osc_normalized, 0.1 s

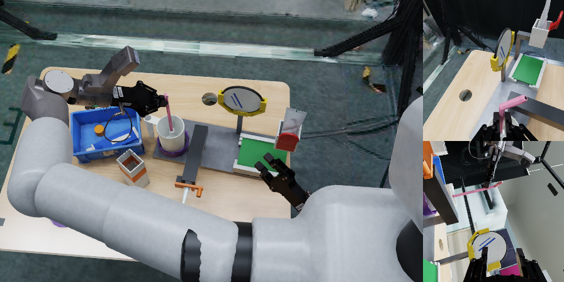R 328 138 186, 63 73 25, -1 -32 95, 41. L 455 394 227, 30 -80 -51, -94 -34 -2, 7. Camera -147 225 1115, 49 4 -87, 8 -100 0

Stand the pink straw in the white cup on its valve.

[0.000, 0.000, 0.000, 0.000, 0.000, 0.000, -0.21, 0.005, -0.002, -0.032, 0.000, 0.000, 0.000, 1.00]
